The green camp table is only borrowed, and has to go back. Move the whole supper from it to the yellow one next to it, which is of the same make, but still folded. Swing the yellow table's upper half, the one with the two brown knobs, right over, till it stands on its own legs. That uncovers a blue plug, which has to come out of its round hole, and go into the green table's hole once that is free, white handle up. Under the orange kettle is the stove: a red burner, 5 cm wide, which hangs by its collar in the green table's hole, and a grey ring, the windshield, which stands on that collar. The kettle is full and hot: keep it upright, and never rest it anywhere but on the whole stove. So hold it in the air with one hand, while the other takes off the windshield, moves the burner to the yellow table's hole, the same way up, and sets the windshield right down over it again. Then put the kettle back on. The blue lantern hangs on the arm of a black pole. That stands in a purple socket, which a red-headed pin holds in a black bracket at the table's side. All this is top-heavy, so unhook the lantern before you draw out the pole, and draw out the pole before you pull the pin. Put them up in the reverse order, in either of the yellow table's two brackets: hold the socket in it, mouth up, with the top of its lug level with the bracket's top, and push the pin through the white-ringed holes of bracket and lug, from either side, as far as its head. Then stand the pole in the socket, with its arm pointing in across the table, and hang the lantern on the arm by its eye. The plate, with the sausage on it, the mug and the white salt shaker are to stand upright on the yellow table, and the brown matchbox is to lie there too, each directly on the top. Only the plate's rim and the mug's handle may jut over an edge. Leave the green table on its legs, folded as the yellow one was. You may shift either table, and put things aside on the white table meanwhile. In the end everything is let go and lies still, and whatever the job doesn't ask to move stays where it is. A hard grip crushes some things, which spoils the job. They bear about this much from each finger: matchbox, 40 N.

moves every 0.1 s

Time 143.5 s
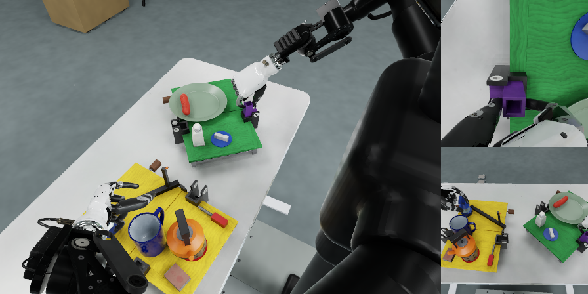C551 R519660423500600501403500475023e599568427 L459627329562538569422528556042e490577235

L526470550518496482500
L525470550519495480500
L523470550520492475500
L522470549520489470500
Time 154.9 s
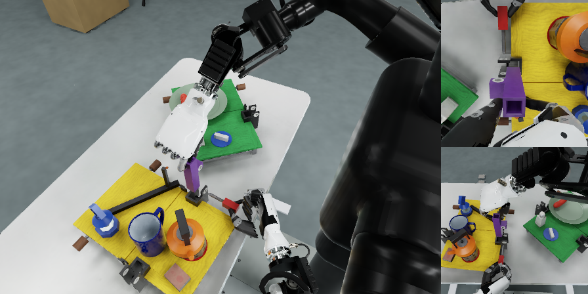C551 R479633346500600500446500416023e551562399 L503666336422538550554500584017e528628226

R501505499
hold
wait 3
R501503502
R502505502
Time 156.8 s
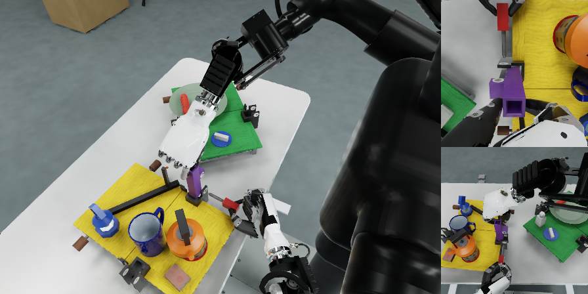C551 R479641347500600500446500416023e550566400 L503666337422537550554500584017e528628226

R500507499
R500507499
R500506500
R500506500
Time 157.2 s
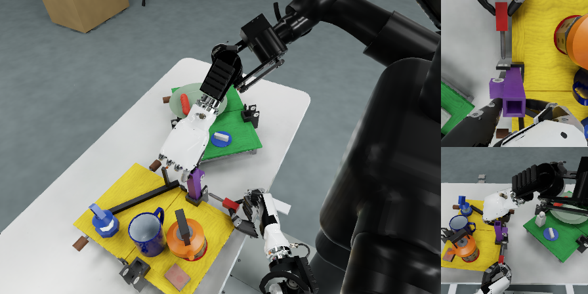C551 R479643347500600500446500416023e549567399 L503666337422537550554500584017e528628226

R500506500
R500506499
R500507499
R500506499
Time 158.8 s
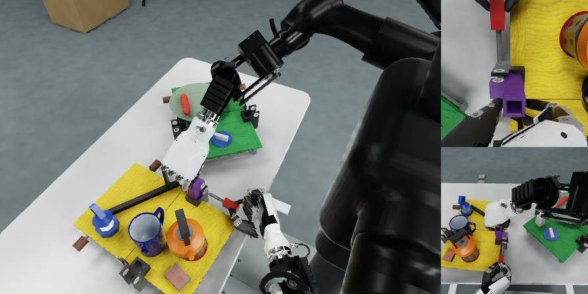C551 R479653346500600500446500416023e547574400 L503666337422538550554500584017e528628226

R501507500
R501507500
R500506500
R500506501
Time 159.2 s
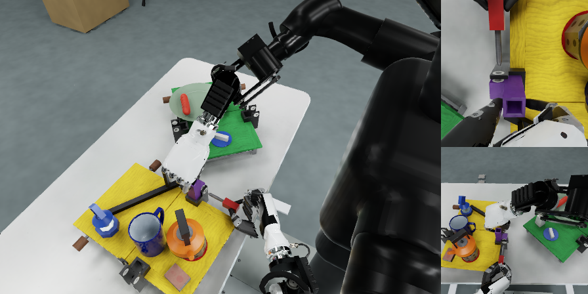C551 R479655346500600500446500416023e547575399 L503666337422538550554500584017e528628226

R501507501
R501506500
R501506500
R500506500e501509503
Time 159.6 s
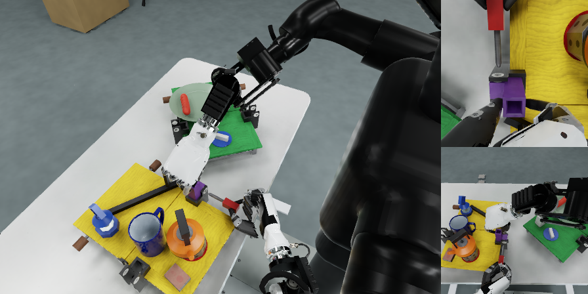C551 R479657346500600501446500416023e547577399 L503666337422538550554500584017e528628226

R500504501e501508503
R501503501
hold
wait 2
R501500500 L498500502
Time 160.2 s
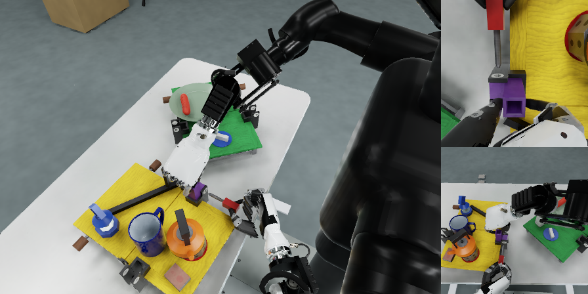C551 R479658346500600500446500416023e547578400 L503666337422538550554500584017e528628226

R500499500 L496500503
L497500503
L496500503
L494500503
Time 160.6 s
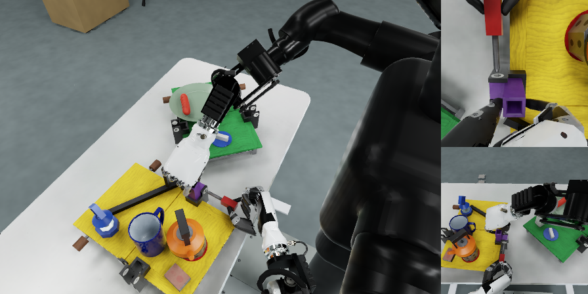C551 R479658346500600500446500416023e547578400 L502666338422538550554500584017e527629227

L495500502
L496501501
L496501502
L494500503
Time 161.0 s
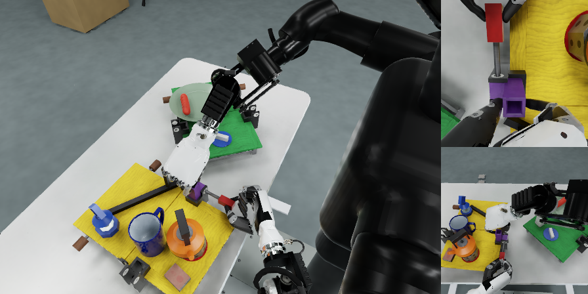C551 R479657346500600500446500416023e547578400 L500666339422538550554500584017e526629228

L494500503
L495500502
L495500502
Re502505503 L494500503
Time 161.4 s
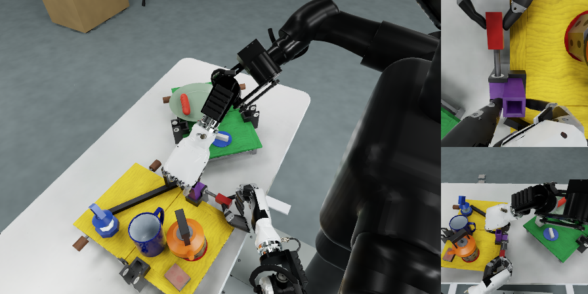C551 R479657346500600501446501416023e547578400 L499666340422538550554500584017e525629229

Re502505503 L494500503
L494500503
L494500503
L494500503
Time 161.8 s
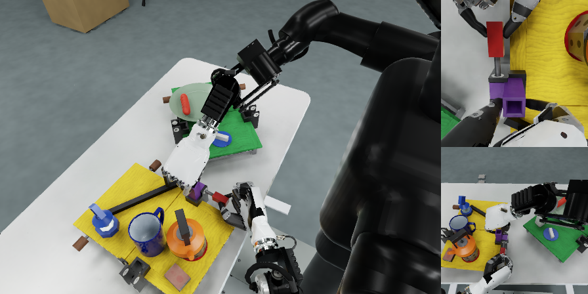C551 R479657346500600500446500416023e547579400 L497666341422538550554500584017e524630230

L494500503
L494500503
L494500503
L494500503
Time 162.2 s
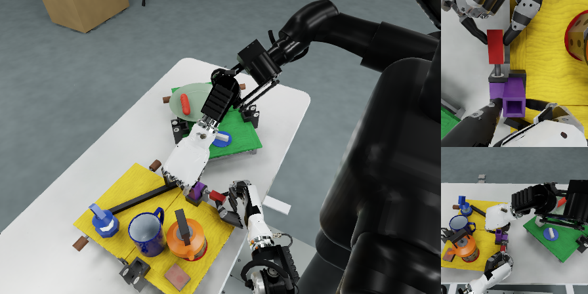C551 R479657346500600500446500416023e547580400 L495666342422538550554500584017e523631231

L494500503
L494500503
L494500503
L494500503
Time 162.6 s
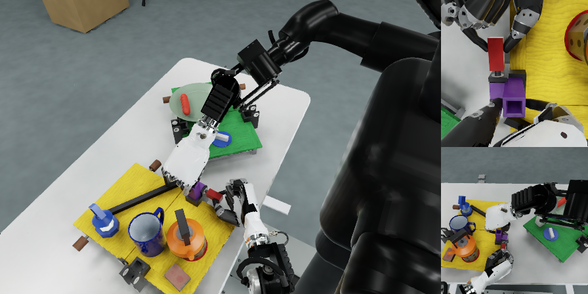C551 R479657346500600500446500416023e547580401 L493666344422538550554500584017e522631232

L495500503
L495500503
L494500503
L496499502
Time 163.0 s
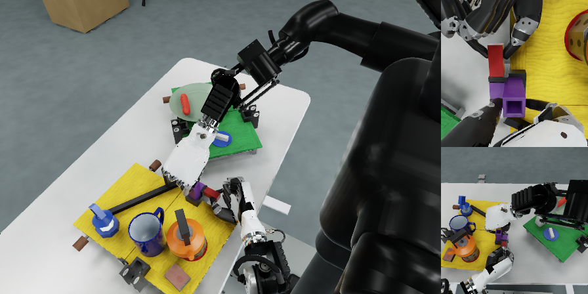C551 R479657346500600500446500416023e547580401 L491666345422538550554500584017e522632233

Re502504503 L498499500
Re502504503
hold
hold
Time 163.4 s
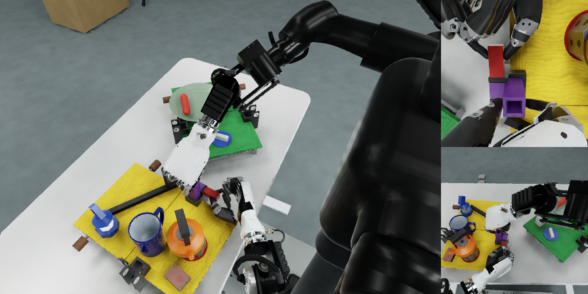C551 R479657346500600500446500416023e548581401 L491666345422538550554500584017e521632233

hold
hold
R500500500501500501522 L499500500501500501529
R501500500501500501522 L499500500501500501529
R501500500500500500512 L499500500500500500517
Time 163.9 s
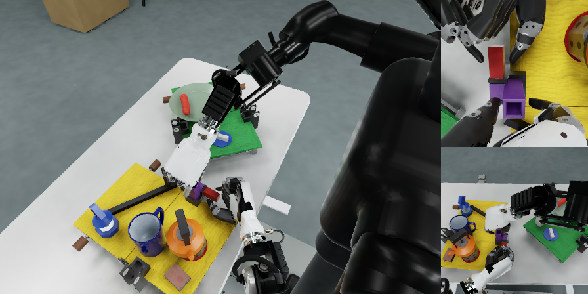C551 R479657346499600501446500416033e548581401 L491666345422537551554500584034e522632233

R499500501500500500505 L500501500500500500505
hold
hold
hold
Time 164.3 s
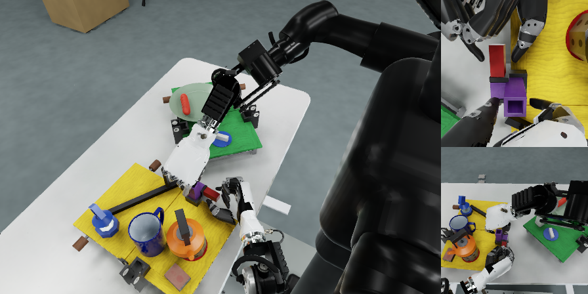C551 R479657347499600501446501416034e548580401 L491666345422537551554500584035e522631233

R500489499 L507498496
R500478499 L513494492
R499466494496505499496 L520489487
R498461487493510497500 L523486485
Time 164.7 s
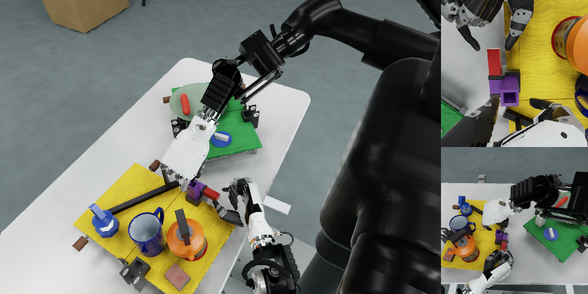C551 R479648343502600496441498419034e548577402 L496662341422536551554500584035e524630230

R497463476487515495500 L517487489
R496466467482518493500 L508488494
R498473463480519492500 L503493497
R499478460479519492500 L501498499
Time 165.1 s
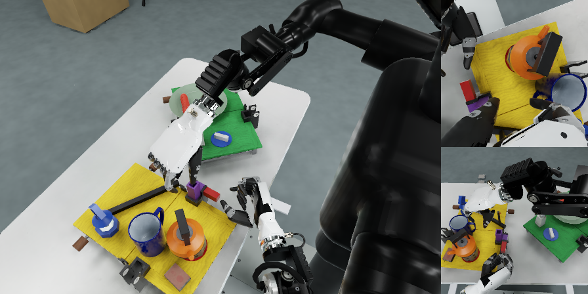C551 R477632329505594467421484441034e548579402 L500658339422536551555499584035e525627227

R501488459479518492500
R501496459479518492500
R502502469485513494500
R503505479491508496500
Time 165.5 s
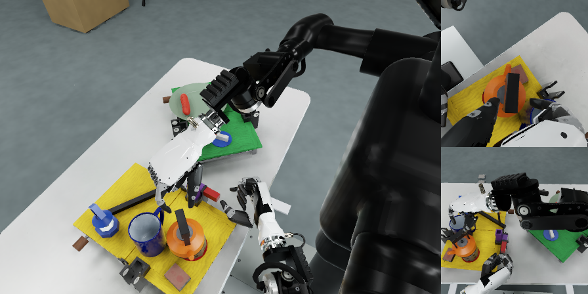C551 R476629315502583444408479466034e547587399 L500658339422537551555500584035e525627227

R502502489495504498500e498501497
R502501495e499496499
R499498500
R499498500
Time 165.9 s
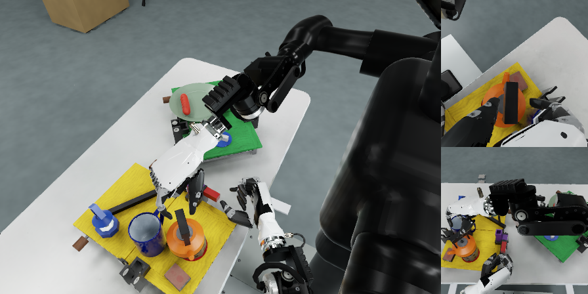C551 R477630313503581441407480468034e546588399 L500658339422537551554500584035e525627227

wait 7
R500507500
R499514499
R500518498
R502518496
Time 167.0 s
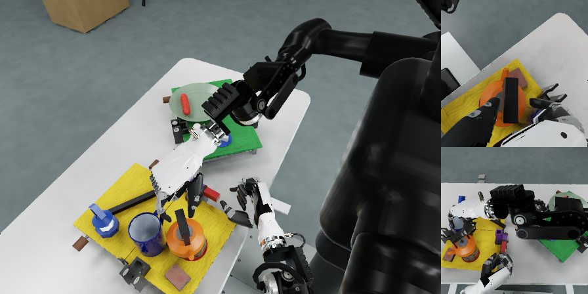C551 R476635313502581442407479468034e546590398 L500658339422537551554500584035e525627227

R502516497
R502514497
R501508498499500499466e499499498
R501504498499499499466e499496499
